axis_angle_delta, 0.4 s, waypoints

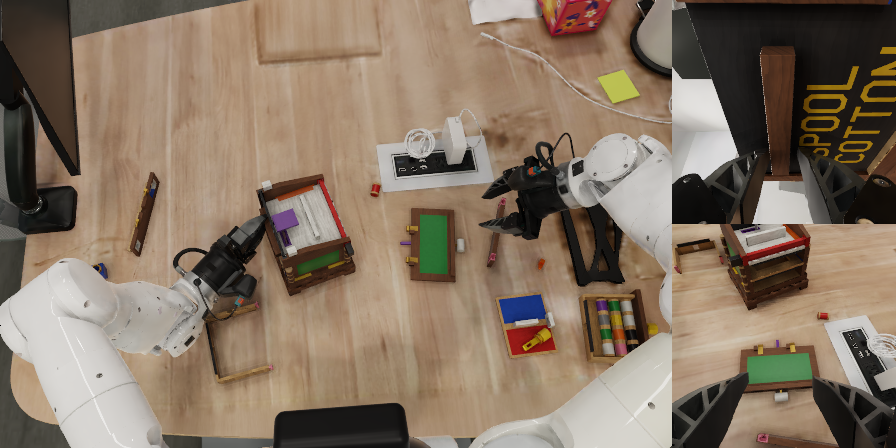R 455 -294 190, 13 63 -76, 98 -21 0, 52. L 492 121 126, 74 -68 -2, -1 2 -100, 22. Camera 16 -1 1169, 40 -2 -91, -7 -100 -1

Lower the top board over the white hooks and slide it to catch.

right position: 0.0 0.0 0.0; gripper: 5.2
left position: -2.8 2.6 0.2; rotation: -0.83 -0.54 0.10 0.4; gripper: 2.2
